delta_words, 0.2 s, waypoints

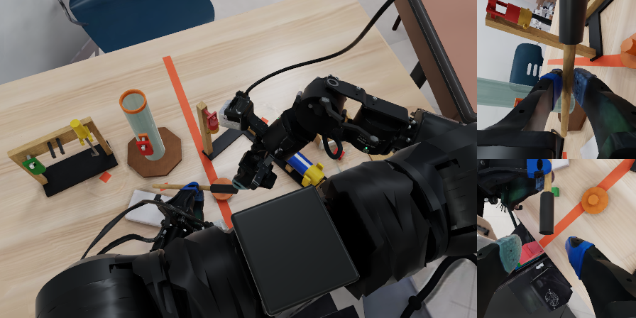R 6 625 259, -53 83 -17, 34 39 85, 40. L -77 691 263, 28 20 94, 33 90 -30, 8. Camera 798, 0 91 42, 100 0 0

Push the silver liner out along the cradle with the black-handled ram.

R left 8 down 13 near 3 tipaway 1 close 1 L tipaway 0 close 8
